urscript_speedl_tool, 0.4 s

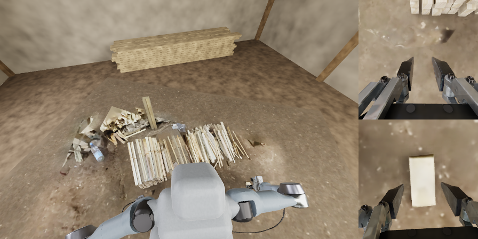R 636 1447 315, 1 97 25, 100 0 -4, 62. L -339 1361 187, -15 91 39, 93 0 36, 29. Camera 1472, -2 78 63, 100 3 0

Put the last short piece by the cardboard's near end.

speedl(in_tool([-0.003, 0.000, 0.021, 0.00, -0.01, 0.01]), a=5) # right
rq_move(202) # right
speedl(in_tool([0.000, 0.000, 0.000, 0.00, 0.00, 0.00]), a=5) # left
rq_move(179) # left
